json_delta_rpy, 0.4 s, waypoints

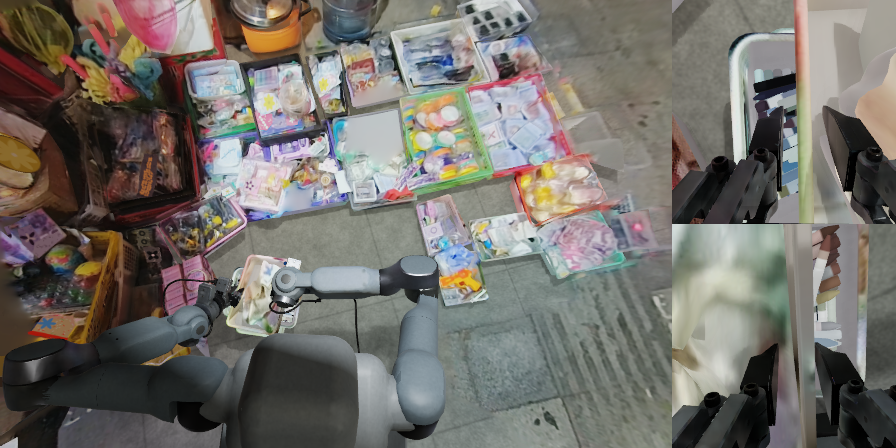R 255 134 216, -4 16 -99, -19 -97 -15, 24. L 291 290 213, 48 -22 -85, -21 -97 13, 25. Camera 79 -36 1576, 32 0 -95, 5 -100 2

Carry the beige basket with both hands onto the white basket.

{"right": {"position": {"x": 3.4, "y": -10.3, "z": 59.4}, "rotation": {"roll": 0.2, "pitch": -0.1, "yaw": -0.2}}, "left": {"position": {"x": -23.9, "y": 11.3, "z": 42.9}, "rotation": {"roll": 0.4, "pitch": -0.2, "yaw": 0.3}}}
